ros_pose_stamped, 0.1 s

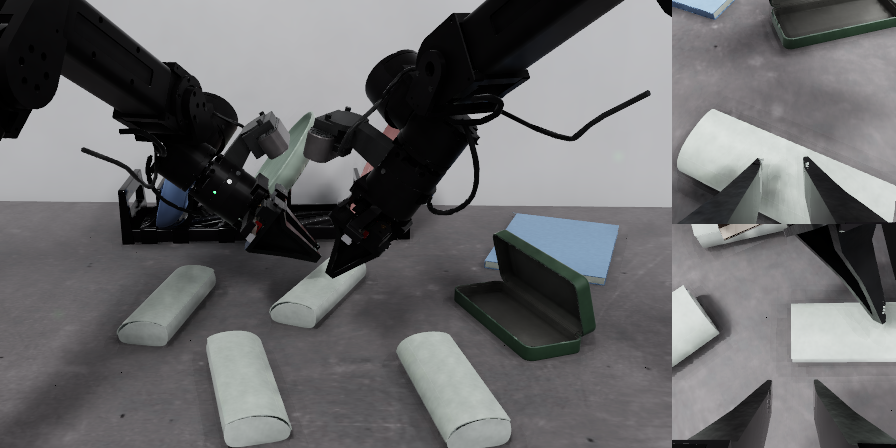R 388 -12 79, 21 52 -83, 92 -38 -1, 25. L 476 26 62, 4 -79 -61, -100 -6 1, 25. Camera -339 -16 368, 95 1 -32, 1 -100 0
right_pose: {position: {x: 0.3881, y: -0.0123, z: 0.0794}, orientation: {x: -0.796, y: -0.531, z: -0.241, w: 0.165}}
right_gripper: {position: 0.0246}
left_pose: {position: {x: 0.4764, y: 0.0258, z: 0.0616}, orientation: {x: 0.655, y: -0.615, z: 0.315, w: 0.306}}
left_gripper: {position: 0.0252}

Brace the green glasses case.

right_pose: {position: {x: 0.3880, y: -0.0124, z: 0.0793}, orientation: {x: -0.796, y: -0.530, z: -0.240, w: 0.166}}
right_gripper: {position: 0.0260}
left_pose: {position: {x: 0.4760, y: 0.0241, z: 0.0632}, orientation: {x: 0.653, y: -0.617, z: 0.316, w: 0.306}}
left_gripper: {position: 0.0256}
